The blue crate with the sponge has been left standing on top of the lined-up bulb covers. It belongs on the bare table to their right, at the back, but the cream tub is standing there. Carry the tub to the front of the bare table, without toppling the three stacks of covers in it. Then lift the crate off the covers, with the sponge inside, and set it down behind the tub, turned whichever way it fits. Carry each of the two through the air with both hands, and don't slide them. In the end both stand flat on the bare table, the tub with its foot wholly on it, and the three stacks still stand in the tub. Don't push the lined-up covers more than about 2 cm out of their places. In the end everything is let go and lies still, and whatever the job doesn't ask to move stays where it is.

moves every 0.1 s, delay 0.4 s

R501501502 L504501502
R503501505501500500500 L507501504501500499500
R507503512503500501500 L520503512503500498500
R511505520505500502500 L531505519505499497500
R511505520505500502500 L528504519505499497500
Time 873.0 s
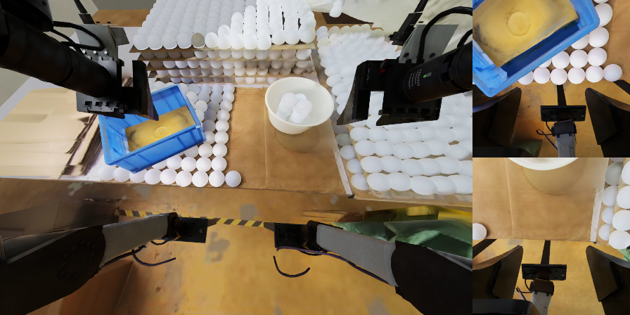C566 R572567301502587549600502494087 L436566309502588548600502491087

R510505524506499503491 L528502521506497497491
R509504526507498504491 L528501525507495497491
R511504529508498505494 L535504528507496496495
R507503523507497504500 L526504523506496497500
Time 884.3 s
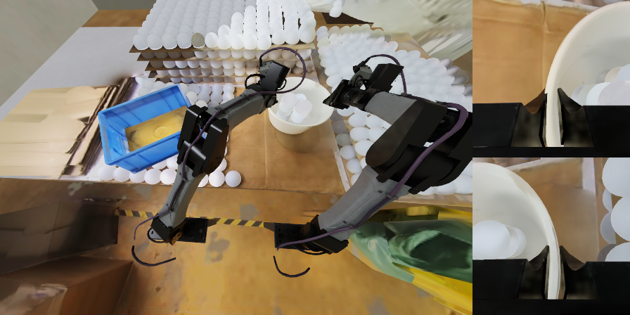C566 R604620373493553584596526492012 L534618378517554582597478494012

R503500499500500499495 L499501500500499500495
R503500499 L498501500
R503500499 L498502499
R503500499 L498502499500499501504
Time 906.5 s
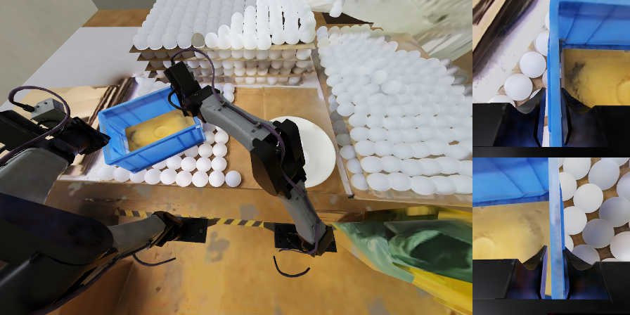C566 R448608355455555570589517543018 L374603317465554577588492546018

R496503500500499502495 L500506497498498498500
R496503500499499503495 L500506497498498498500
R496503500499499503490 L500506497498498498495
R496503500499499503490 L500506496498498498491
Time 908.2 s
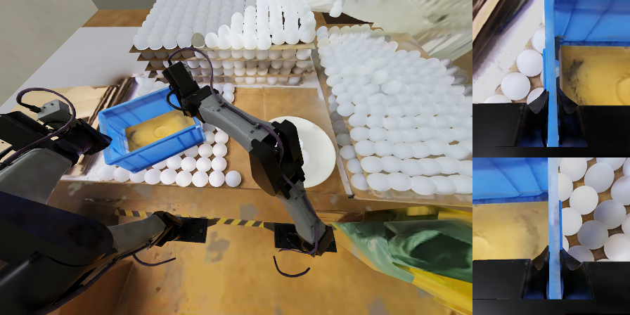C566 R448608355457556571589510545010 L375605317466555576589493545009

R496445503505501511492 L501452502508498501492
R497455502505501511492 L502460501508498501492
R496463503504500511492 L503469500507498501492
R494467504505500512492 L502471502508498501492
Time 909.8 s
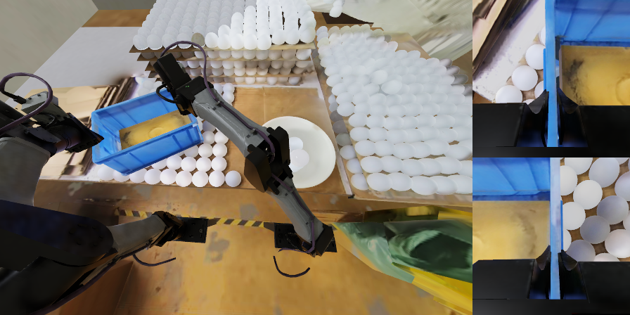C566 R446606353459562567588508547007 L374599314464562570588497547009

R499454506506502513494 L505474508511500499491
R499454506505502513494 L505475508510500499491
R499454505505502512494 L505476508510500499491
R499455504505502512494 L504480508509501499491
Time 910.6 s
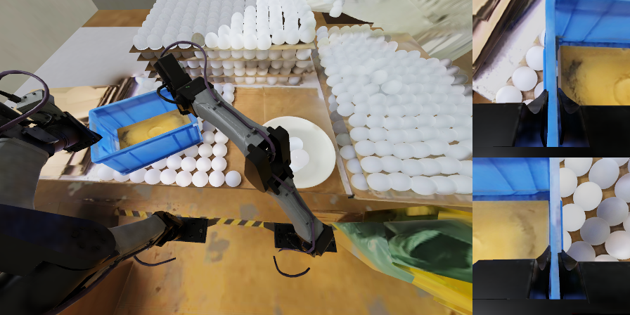C566 R446606354458561567588508547007 L375597314463560571587496548010

R500456504505502512494 L503484508508502499490
R500456504505502512494 L503483508508502499490
R500456503505502512494 L503484508507502499490
R500456503504502511494 L503485508507502500490
R500457503504502511494 L503486508507502500490
R499457503504502511494 L502486508506502500490
R499458503504502511494 L502487508506502500490
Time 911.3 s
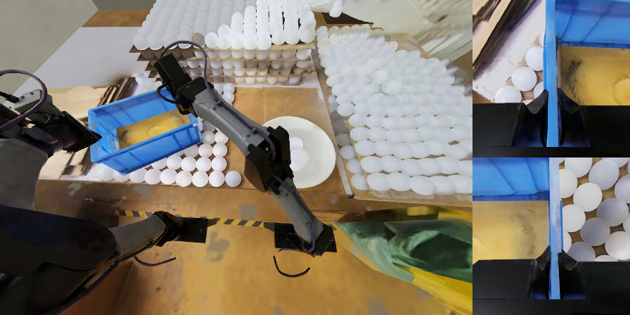C566 R446606354458561568588509547007 L375596314463560571587495549010

R499458503504502511494 L502487508506502500490
R499458503504502511494 L502487508506502500490
R499458503504502511494 L502487508506502500490
R499458503504502511494 L502487508506502500490
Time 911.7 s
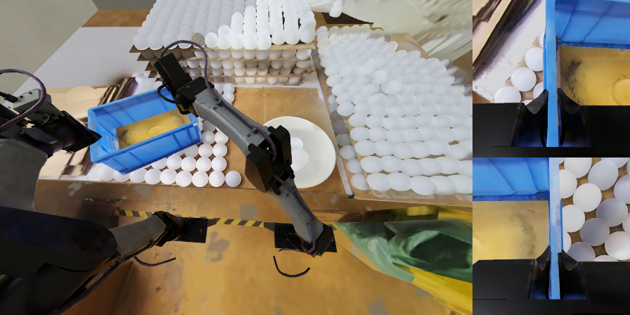C566 R446606354458560568588509547007 L375596314464559572587495549011

R499459503504502510494 L502488507505502500490
R498462502504501510494 L501490506504502500490
R497469501503501509493 L500494504
R495477499502501508493 L499498501
R494481498501500507493
R494481498501500507493
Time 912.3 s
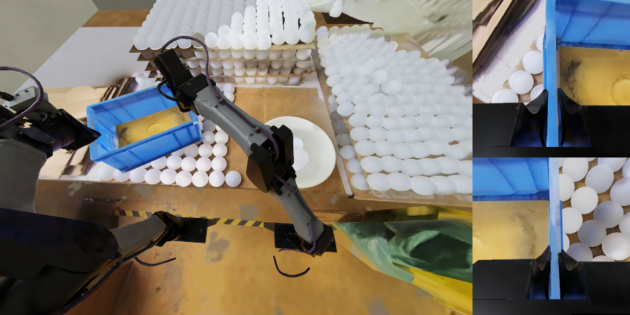C566 R447602355458559569588509546007 L375594315464556575587492548011

R493481498501500507493
R493481498501500507493
R494481498501500507493
R494481498501500507493
R494482498501500507493
R494482498501500507493 L499502500
R494483499501500507493 L499504499
R494484499501500506493 L499505499
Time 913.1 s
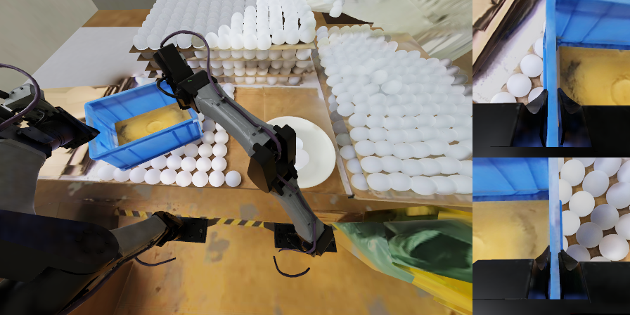C566 R448600355458557570589510545007 L376592316465555576588491547011

R494484499501499506493 L499506499
R497483499501500506493 L502506499
R499482499501500506493 L504506499
R510480502502501505493 L511507507499501500490
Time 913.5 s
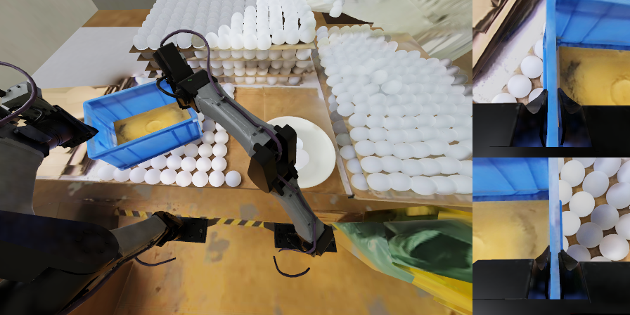C566 R448599355458557570589510545007 L376591316465554576588491547011

R520477506502503504493 L519508515500503501490
R531476513502505503493 L525508525500505501490
R535475518503507504493 L527509532501505501490
R530478515502506504493 L523511529500504502490
R528481514502506504493 L520513529499503502490
R527484515503507505493 L519514532498504502490
R531487516502508505493 L522516536497505502490
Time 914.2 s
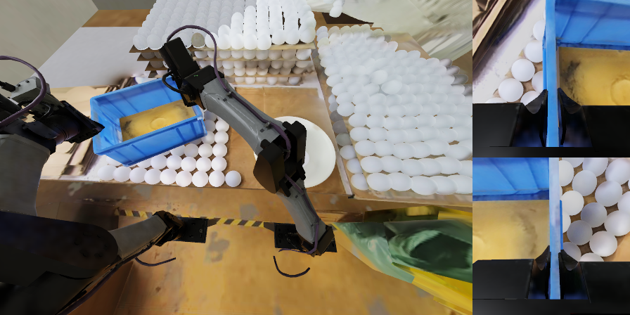C566 R455597357461558572590509542007 L381590322470553579590489542011

R521486513503506506493 L514514528497503503490
R519481515505505507493 L514508528499503504490
R521479515506505507493 L516505529499503505490
R528479519506507507493 L521504537500504505490
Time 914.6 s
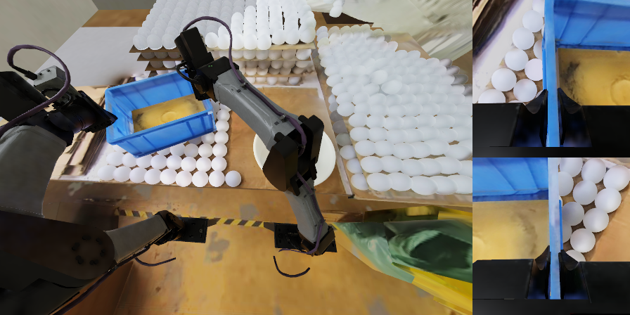C566 R466596362467559574593508535008 L390590330476552582593488535011

R520479517506505507493 L515505530500503505490
R520479516507505507493 L515506529500502505490
R521480516507505507493 L517506529500502505490
R529480519507506507493 L523506535500504505490
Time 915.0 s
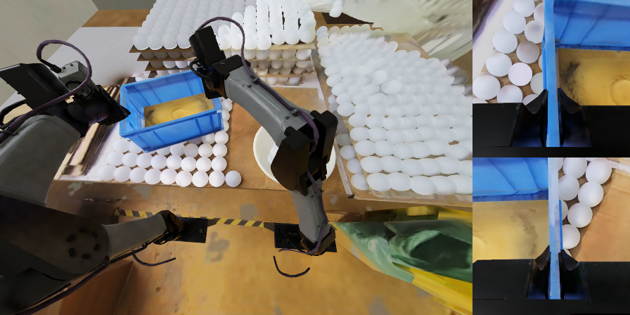C566 R476597364473560575595507529008 L398592338481553583595487530011

R520479517507504507493 L516506529500502505490
R520479517508504507493 L516506529500502505490
R521480518508504507493 L518506530500502506490
R528480520508505507493 L524506535500503506490
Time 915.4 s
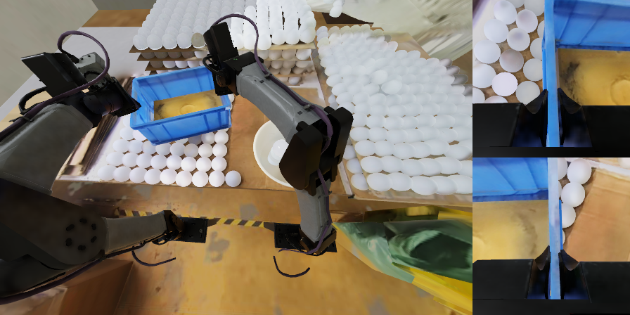C566 R485597368478560577597507523008 L406591346487553584596487524011

R520480518508504506493 L517507528500501505490
R519479518508504506493 L517508527500501505490
R520479518508504506493 L518507529501501505490
R527480521508505506493 L524507535501503505490
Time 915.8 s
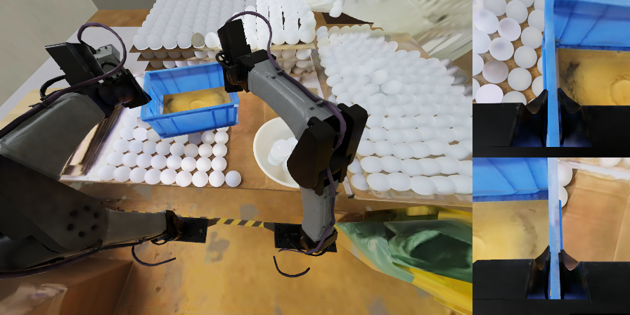C566 R495596371482560578598507517008 L414591354492552585598487517011

R521480518508504506493 L518508528500501505490
R522480517508503506493 L520508527500501505490
R523480518508504506493 L521507528501501506490
R528480520508505506493 L526507533501502506490
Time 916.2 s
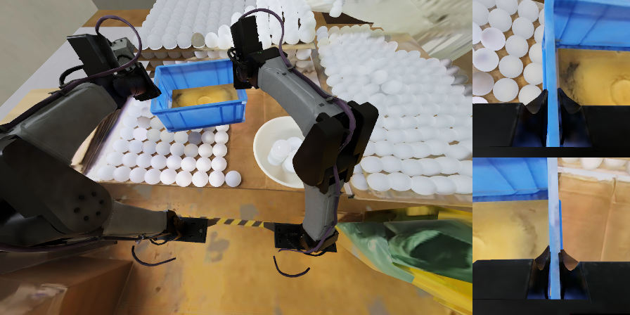C566 R503596374487559580599507511008 L422591362496551586598487512011

R521481516508503505493 L519509526500501505490
R522481516508503505493 L521510525500501505490
R523481516508503505493 L522510525500501505490
R530481518508504505493 L529509530500502505490
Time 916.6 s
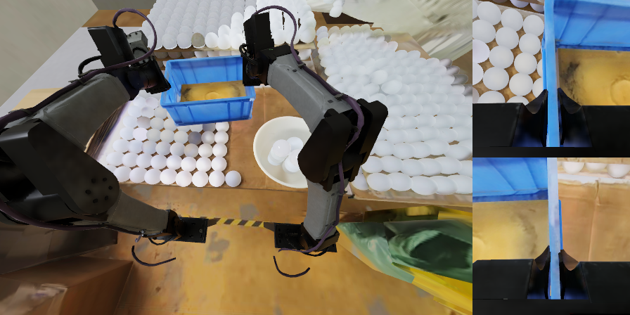C566 R513595378491558581600507506008 L430590370501550586599487507011

R523482515507502505493 L522511523499500505490
R524483514507502505493 L524512521499500505490
R526483514507502505493 L525512520499500505490
R532483515507503505493 L532512524499500506490
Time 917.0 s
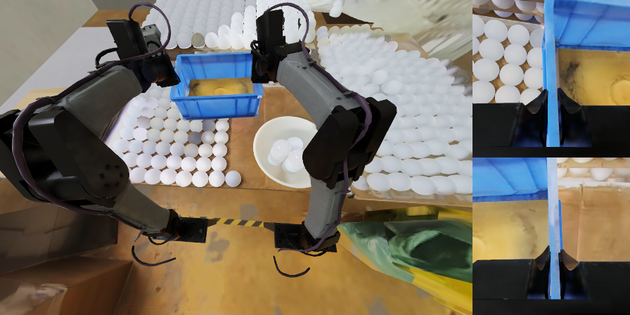C566 R521595381496557582600507500008 L439590378506549587599487501011

R524483513507501505493 L524513519499499505490
R526483512507501505493 L526513515499498505490
R528483512507500505492 L527513513499498505490
R534483512508501505492 L534512516499499506490
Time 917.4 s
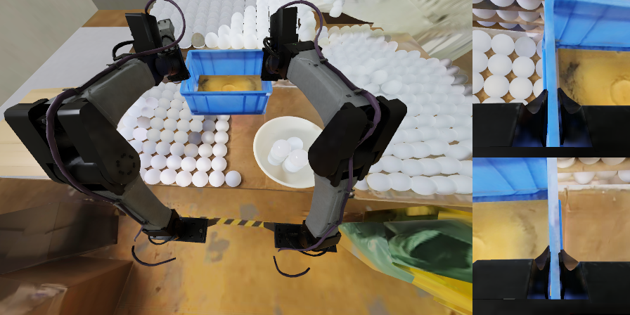C566 R531594383500557582600507495008 L449589384510548587599487496011

R527483511508500504492 L527513513499498505490
R529483509508500504492 L530515510499498505490
R531483507507499504492 L531515506499497505490
R537483507508499504492 L538513506499497505490
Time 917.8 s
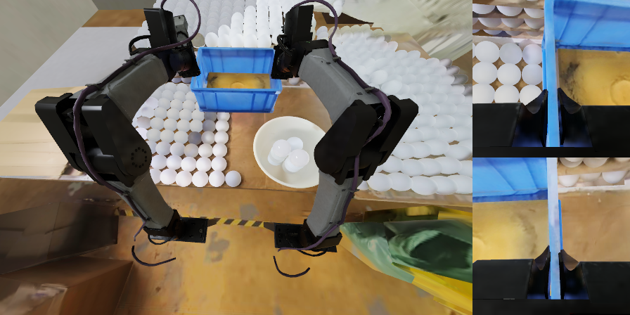C566 R541594385502557582599508492008 L459589388512548587599487493011

R529482507508499504492 L530513506499497505490
R531482506508498504492 L531513504499496505490
R532482506508498504492 L531513502499496505490
R537483505508497504492 L537514501499495506490
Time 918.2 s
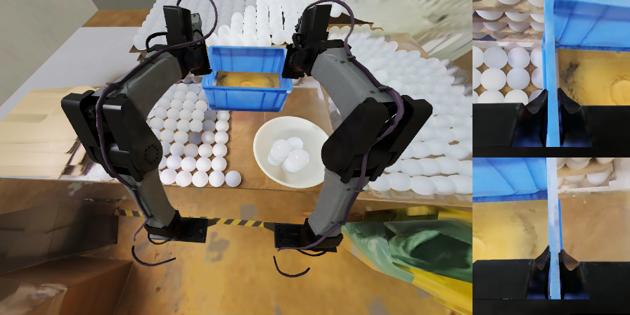C566 R552595385503557582599508490008 L470589390514548587599487491011

R528483505508497504492 L528515501499496505490
R530483505508497503492 L530516501499496505490
R530483505508497503492 L530516501499495506490
R530483505508497503492 L529515502499495506490
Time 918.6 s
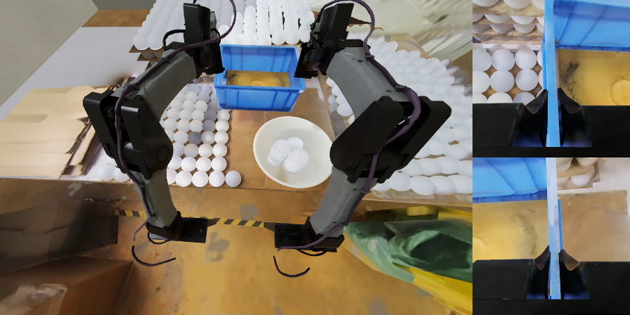C566 R564594385504556582599509489008 L481588390515548587599487490011

R532484506508496503492 L532518501498495506490
R530485507507496503492 L529519500498494506490
R519490508507496503492 L519524500498494506490
R510495510507495503492 L509530500498493506490
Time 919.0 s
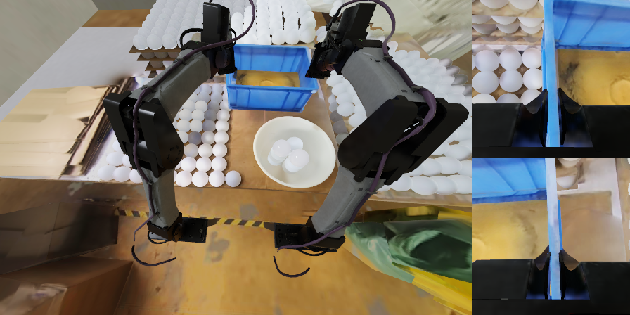C566 R575594384505556583599510488008 L493588390515547587599487489011

R500508511506495504492 L499542501497493507490
R496518512506495504492 L495552503497494507490
R495528512505495504492 L495562503496494507490
R495529512506495504492 L494565502497494507490
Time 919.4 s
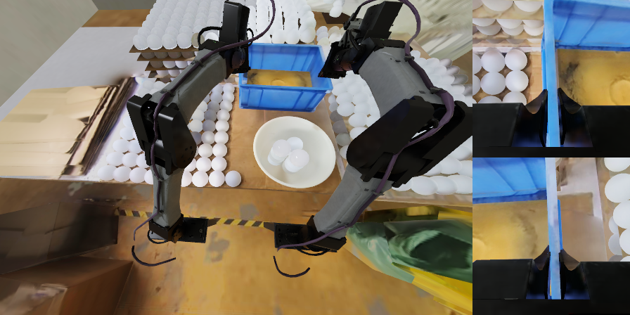C566 R586593382506555583599509487008 L504587389517546587598487488011

R495524514508495503492 L494560503499494507490
R495521516509495503492 L494559504500494507490
R495519516509495503492 L494555504500494507490
R494517517509495503492 L493554504500494507490
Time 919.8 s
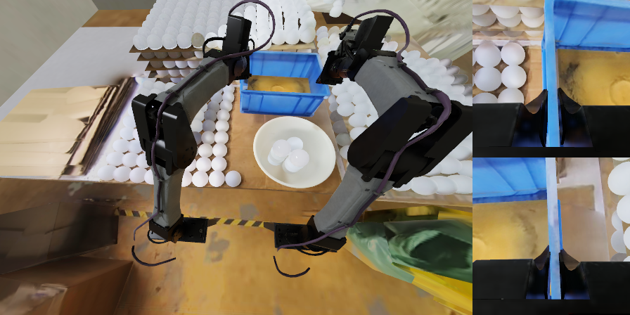C566 R587601381506558581599509487009 L505595389516549586598487489011

R494518516509495503492 L493555503499494507490
R493521516508495504492 L492557502498494508490
R493522515507495504492 L492558501498494508490
R492521515506494504492 L491557500497494508490
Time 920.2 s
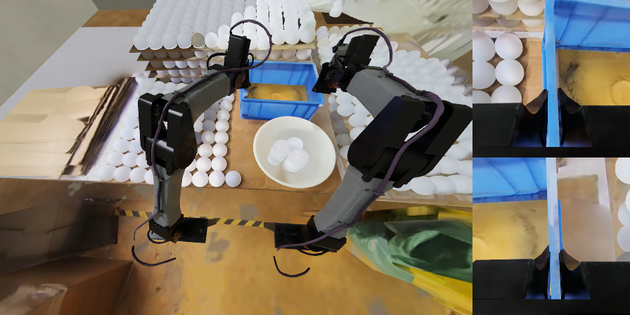C566 R587609381506558581599509487009 L505604389517549586598486489011

R491520514506494504492 L490556499497494508490
R491519513506494504492 L490555498497494508490
R491518513506494504492 L490554498497494509490
R491517513506494504492 L489553497496494509490
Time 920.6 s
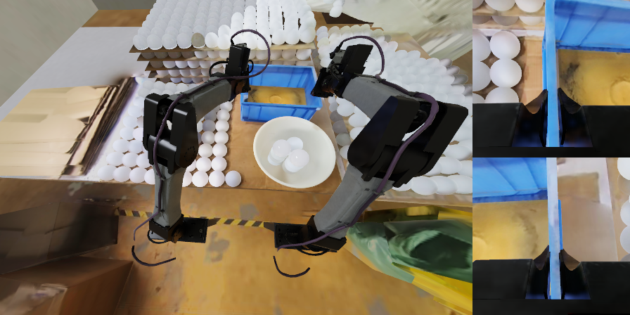C566 R588614381506557582599509486009 L506609390517548586598485488011

R490505512505494504514 L489540497496494509514
R490493512505494505505 L489528496496494509500
R490491512505494504521 L488525496496494509519
R492500505501494501514 L485527495496494513508
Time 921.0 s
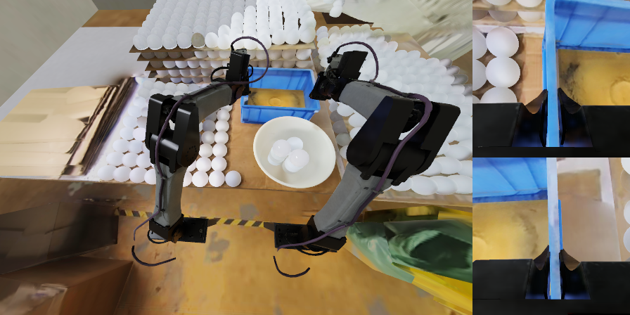C566 R588618382506557582599508486009 L506613390518547586598485488011

R492511500498494499524 L483531494495495515518
R493517496495494498514 L483533493495495516514
R494511496495494497509 L482527493495495516508
R494505496495494497500 L482521493495495516500
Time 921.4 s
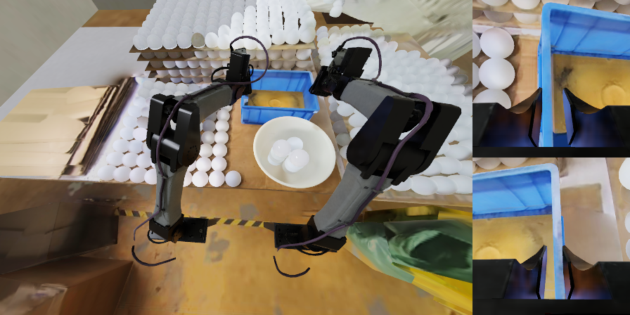C566 R588612385504550587598515487025 L508612391520545587597479489029

R494494492495495497500 L482509489495495516500
R493488485493495497500 L481501483494495517500
R492482470492495497500 L479494468492495518500
R492479460492495497500 L479485456493495518500
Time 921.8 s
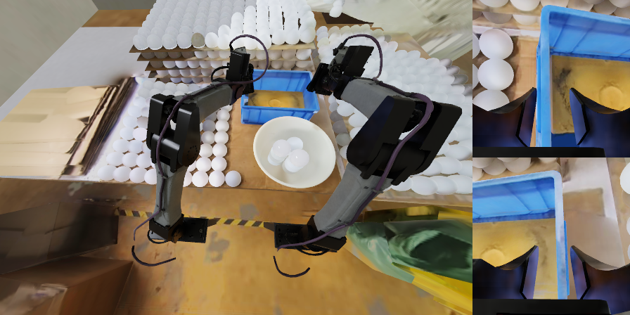C566 R587610386503548588598516488044 L508611391520545587597478489044

R493484451491495498500 L480484447493495517500
R494498446489495498500 L478496442492494518500
R496520455486495498500 L476520452489493520500
R496535466484495499500 L474540464488492522500
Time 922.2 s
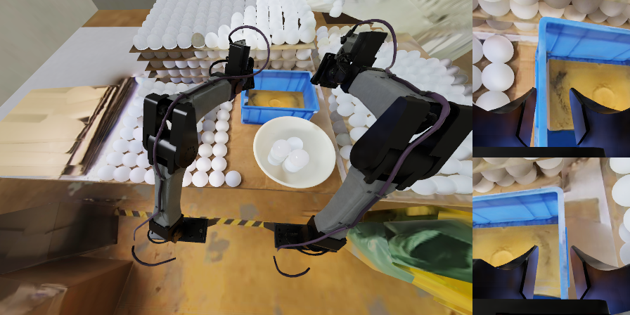C566 R587598384503545589598516488044 L508603390521543588597477489044

R495545479484494499500 L471553477487491523500
R495550484484494499500 L470558483487491523500
R495547487485494498500 L471552485488491522500
R496544488486495498500 L472548487490491522500
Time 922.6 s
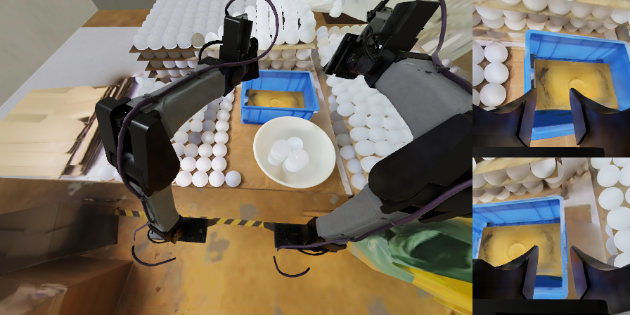C566 R586581373504539592598516489044 L510584377526538589595473484044

R497542489487495497500 L472548487490491522500
R497541489487495497500 L472547487490491522500
R497541489487495497500 L472547487490492522500
R496541489487495497500 L472547487490492521500
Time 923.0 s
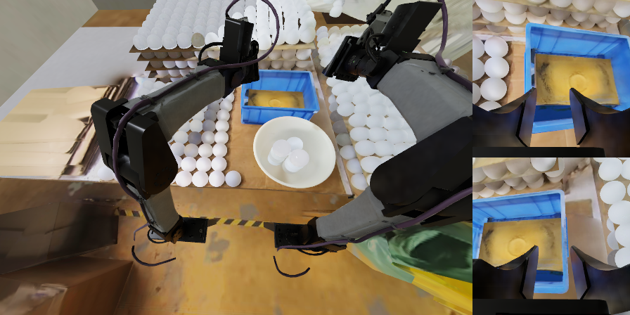C566 R586582371503542591598516489044 L510586375525540588595474485044

R497541489487495497500 L473547487490492521500
R497541489487495497500 L473547487490492521500
R497542489487495497500 L473547487490492522500
R497541489487495497500 L473547487490492522500
R496541489487495497500 L472547487491492522500
R497541489487495498500 L473546487491492521500
R497541489487495497500 L473546488491492521500
R496541489487495497500 L473543488491492521500
R497541489487495497500 L473543488491492521500
R497541489487495497500 L473543488491492521500
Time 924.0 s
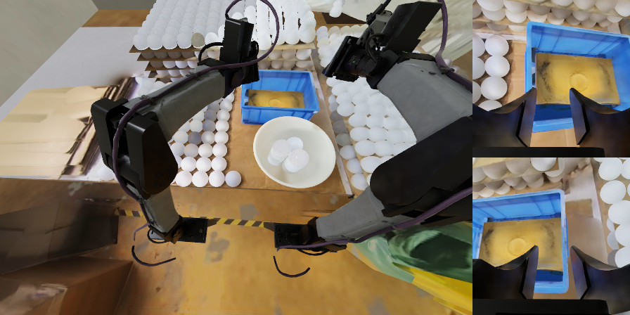C566 R586582371503542591598517489044 L509587375525541588595474485044

R497541489487495497500 L473543488491492521500
R497541489487495497500 L473543488491492521500
R497541489487495497500 L474540489492492520500
R497538490488495497500 L477530492495493518500
R498529493491495498500 L480517497498494514500
R499520497494497498500 L482510500500494511500
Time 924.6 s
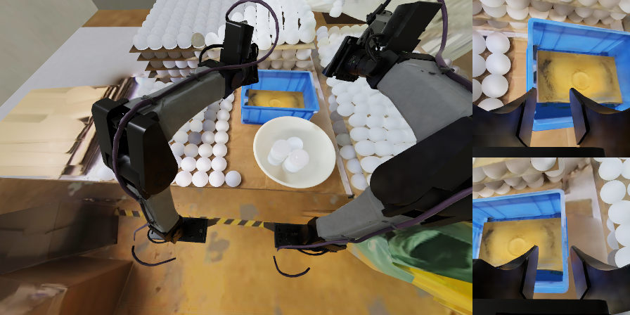C566 R586583371503542591598517489044 L509589374523543587596476487044

R499516499496497499500 L483509501500494510500
R500515500496498499500 L483509501500495510500
R500515500496498499500 L484508501500495510500
R501515500496498499500 L484509501500495510500
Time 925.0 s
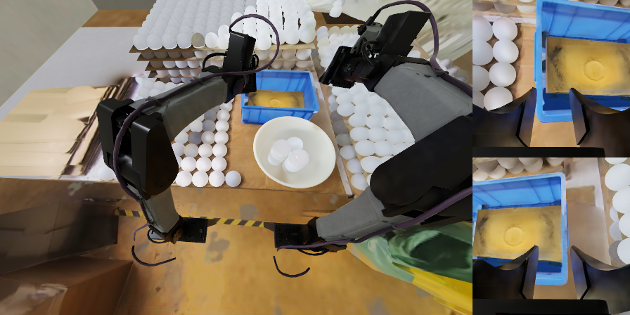C566 R585588368501549587598515490044 L507595372518549585598483489044

R501514501497498499500 L484508501500495510500
R501514501497498499500 L484508501500495510500
R501513501497499499500 L484508501500495509500
R501513501497499499500 L484508501500495509500
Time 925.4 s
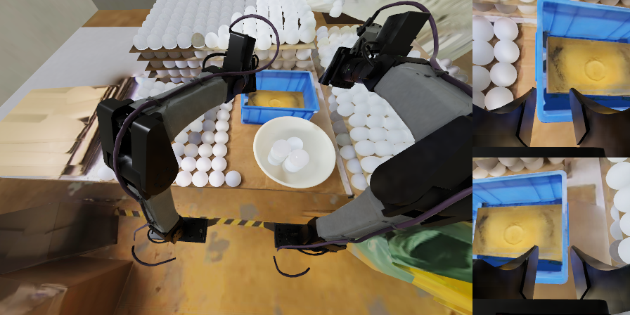C566 R584589368501550587598515491044 L507595372518549585598483489044

R501514501497499499500 L484508501500494509500
R501513501497499499500 L484508501500495509500
R501514501497499499500 L484508501500495509500
R501514501497499499500 L484508501500495509500
R501514501497499499500 L484508501500495509500
R501513501497499499500 L484508501500495509500
R501513501497499499500 L485507501500495508500
R501513501497499499500 L488505501500495506500
R501513501497499499500 L491504501499496504500
R501513501497499499500 L494503500499497503500
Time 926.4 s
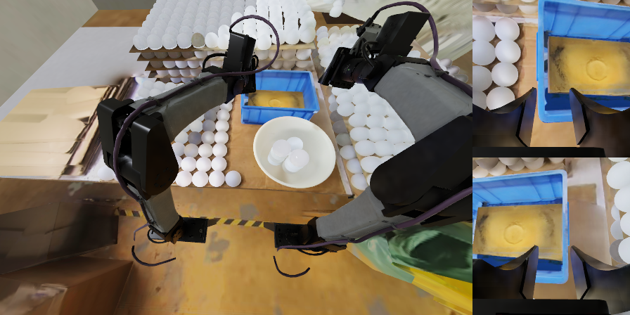C566 R584589368500550587598515491044 L506596372517550585598485489044

R501513501 L495503500499498503500
R501512501 L496502501
R501509501 L497501502
R500506501 L497500502
